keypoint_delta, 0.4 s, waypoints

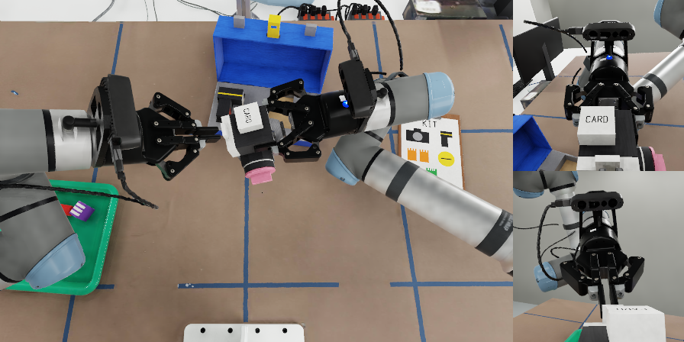R -3 493 256, -98 5 -18, -19 -11 98, 61. L -72 471 236, 83 49 28, 23 16 -96, 11. Camera 821, 0 94 35, 100 0 0

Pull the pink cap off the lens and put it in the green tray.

R502521465480466581510515498 L534424476429582445442577485
